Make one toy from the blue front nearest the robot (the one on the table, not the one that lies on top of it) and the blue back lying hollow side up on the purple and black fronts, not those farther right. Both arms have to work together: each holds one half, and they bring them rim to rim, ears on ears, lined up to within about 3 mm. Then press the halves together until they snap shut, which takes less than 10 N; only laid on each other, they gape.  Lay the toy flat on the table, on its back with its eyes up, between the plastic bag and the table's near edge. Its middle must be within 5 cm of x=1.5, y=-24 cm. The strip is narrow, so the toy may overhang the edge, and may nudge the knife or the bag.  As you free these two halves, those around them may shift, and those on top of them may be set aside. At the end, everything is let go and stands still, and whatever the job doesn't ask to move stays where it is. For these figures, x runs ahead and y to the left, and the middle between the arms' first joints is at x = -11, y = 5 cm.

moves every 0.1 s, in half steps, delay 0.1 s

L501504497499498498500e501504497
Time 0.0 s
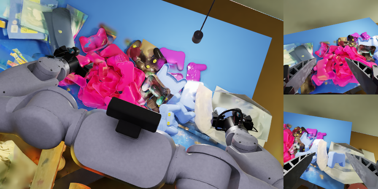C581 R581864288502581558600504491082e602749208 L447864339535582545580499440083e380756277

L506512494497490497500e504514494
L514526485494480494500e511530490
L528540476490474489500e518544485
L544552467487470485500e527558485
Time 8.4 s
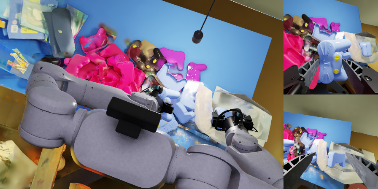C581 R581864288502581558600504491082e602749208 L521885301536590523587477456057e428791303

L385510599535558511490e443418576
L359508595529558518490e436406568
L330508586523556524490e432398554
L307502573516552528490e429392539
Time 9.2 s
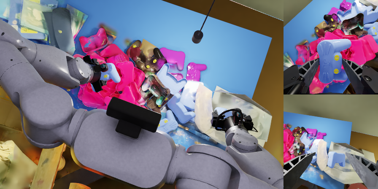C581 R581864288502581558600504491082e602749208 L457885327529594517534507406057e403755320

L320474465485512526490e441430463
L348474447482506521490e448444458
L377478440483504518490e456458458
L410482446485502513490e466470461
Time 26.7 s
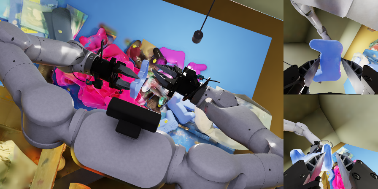C581 R512824320416501554545556570027e598770240 L500826308592488462494590457057e408762321

R502484499487510498500
R499484498487508498500
R502486499489508497500
R502486499491508497500
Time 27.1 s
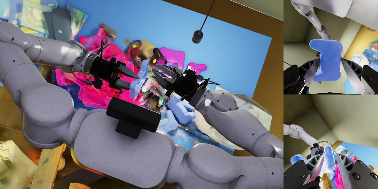C581 R512822320419508559550561561027e600766237 L500826308592488462494590457057e408762321

R500488500491506497500
R500488500491506499500
R500490500493506498500
R500490500493506498500
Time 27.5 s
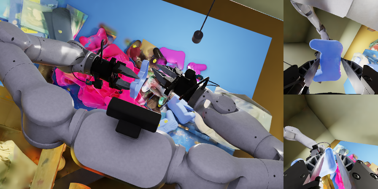C581 R512820320423514562555564554027e602763235 L500826308592488462494590457057e408762321

R500490500493506498500
R500492500
R500492500496502499500
R503492501494504500500
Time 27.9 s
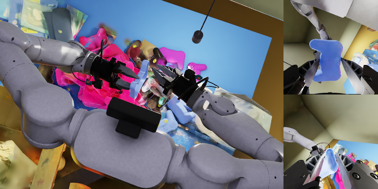C581 R512819320425518563557566549027e603762233 L500826308592488462494590457057e408762321

R501490502494506500500
R501490502493506498500
R501488502493504498500
R501488504495506497500
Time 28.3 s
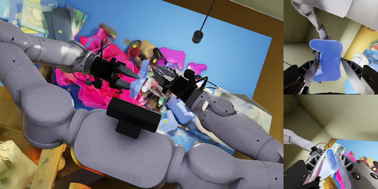C581 R512819320427522565559568543027e603760232 L500826308592488462494590457057e408762321

R501488504495506497500
R500490500
R501492502
R501496504
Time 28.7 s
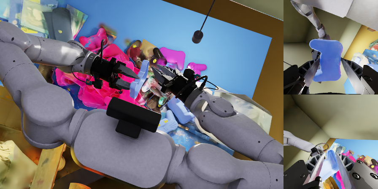C581 R512817320429525566561568540027e604759231 L500826308592488462494590457057e408762321

R501494502
R501496502
R501496502
hold
hold
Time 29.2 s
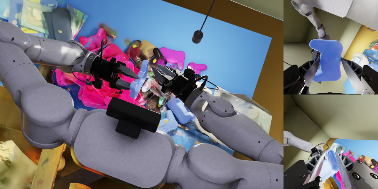C581 R512817320429525566561568540027e604759231 L500826308592488462494590457057e408762321

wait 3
R504508505496504501500e499504503
R511534513489512499500e494514506
R520570523478524499500e488528515
R527606525468534498500e482542521
R530640513457542497500e474552523
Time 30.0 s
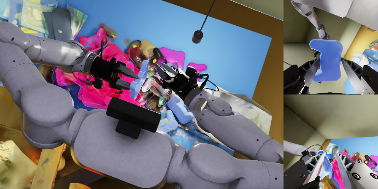C581 R517826324439534572566571523027e602762233 L500826308592488462494590457057e408762321

R528668491448546494500e466560524
R523686461441546492500e458566525
R517690429435546490500e453568522
R508686398431544489500e447566518
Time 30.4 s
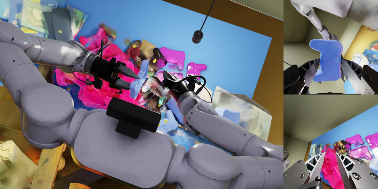C581 R525861321467565569570566471027e596773237 L500826308592488462494590457057e408762321

R493668372429538490500e444562515
R484642356433532489500e442556511
R475612355439528489500e446550508
R470582367446522490500e451540506
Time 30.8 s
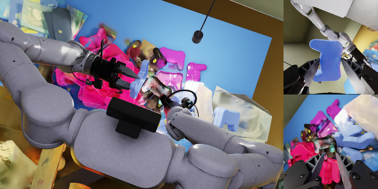C581 R527892295490593535560534427027e586784240 L500826308592488462494590457057e408762321

R470552396460514494500e461530502
R479528437476508497500e477518501
R489512472491502499500e489508499
R496504493
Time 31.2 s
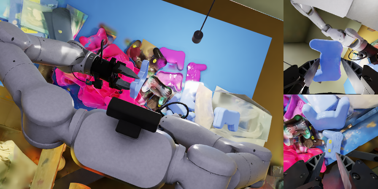C581 R523902278496599512553512416027e580789240 L500826308592488462494590457057e408762321

R496502495
R497502497
R497502497
hold
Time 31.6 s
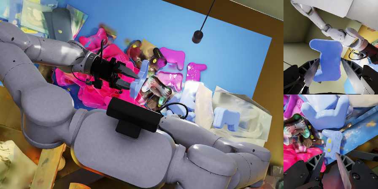C581 R523902277497599512553512416027e579789240 L500826308592488462494590457057e408762321

hold
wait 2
R499512498493506498540
R501524496486510496540
R500528500484512497529
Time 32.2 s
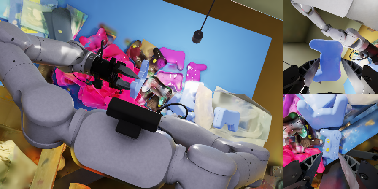C581 R523904276498600508552508415050e578790241 L500826308592488462494590457057e408762321

R498522501489510497510
R497522503496504499500
R496526501498502501500
R500530500
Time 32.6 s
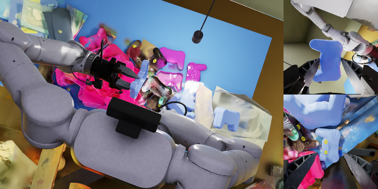C581 R523909276500600502547502412069e573793243 L500826308592488462494590457057e408762321

R498530501498502501500
R498528501
R496528501497502499500
R498528501
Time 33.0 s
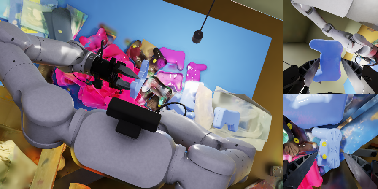C581 R524915276500600501547501412069e569795244 L500826308592488462494590457057e408762321

R494522502
R498516501
R498510501
R498506501
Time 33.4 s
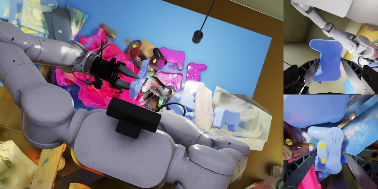C581 R523919276501600501546500411069e566797245 L500826308592488462494590457057e408762321

R496502501499502503460
R498500501499502503460
R501500502500500500460
R501500502500500500460
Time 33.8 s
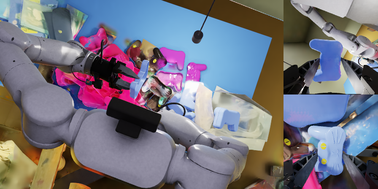C581 R523920276500600500546500411057e565797245 L500826308592488462494590457057e408762321

R501500502500500500460
R501498489
R503496476
R503496476
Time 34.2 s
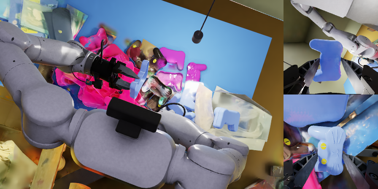C581 R523919275500600500546500411057e566797244 L500826308592488462494590457057e408762321

R504494480
R503490484
R504480486
R504474492
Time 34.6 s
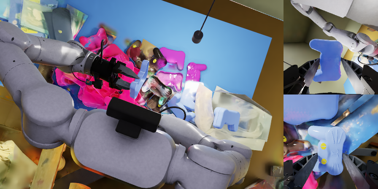C581 R523918271500600500546500411057e568796242 L500826308592488462494590457057e408762321

R502470499
R504470501
R504468501
R504470501
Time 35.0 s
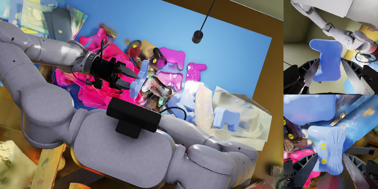C581 R523912271500600500546500411057e572794241 L500826308592488462494590457057e408762321

R504470501
R504478501
R504476501
R504472501
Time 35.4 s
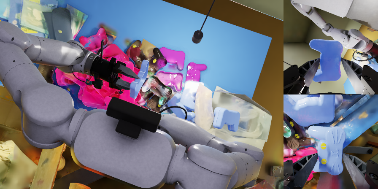C581 R523907271500600500546500411057e575792241 L500826308592488462494590457057e408762321

R502470499
R504470501
R504468499
R504468501
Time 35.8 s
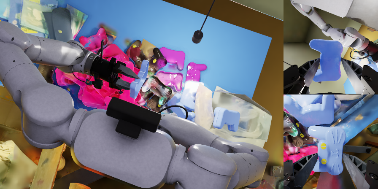C581 R523901271500600500546500411057e578790240 L500826308592488462494590457057e408762321

R503470501
R503478501
R504478501
R504476499
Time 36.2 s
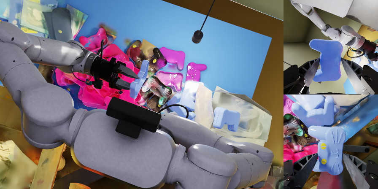C581 R523896271500600500546500411057e581788240 L500826308592488462494590457057e408762321

R503482501
R502494499
R504498499
R504500499
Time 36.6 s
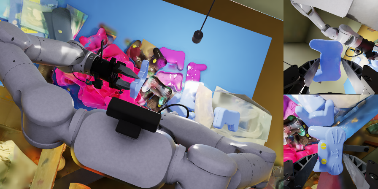C581 R523893271500600500546500411057e582787240 L500826308592488462494590457057e408762321

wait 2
R501498502501500502490e504498499
R495496510504498507490e506496494
R486494521511494513490e509494484
R478490530515494520490e513490477
R473482534520492527490e518486471
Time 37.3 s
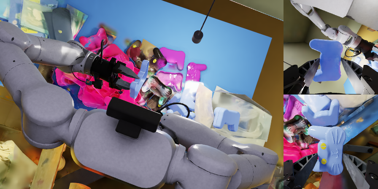C581 R521892274493600506548508413057e584786238 L500826308592488462494590457057e408762321

R472472541523492532490e522482465
R470460544527492535490e523478461
R468444542530490539490e524474458
R468428538531490542490e525468456
